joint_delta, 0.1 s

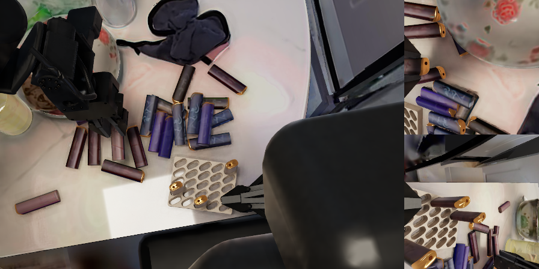R joints 22 -33 41 -121 15 17 35, 140 45 30, 8 82 -56, 100 -9 1, 0. L joints 95 123 63 -97 148 51 42, 290 228 66, -27 -17 -95, -9 -97 21, 21. Camera 69 109 874, 22 -3 -97, -15 -99 0

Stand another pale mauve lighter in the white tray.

R501500501503502509500500 L495499523486413558420494
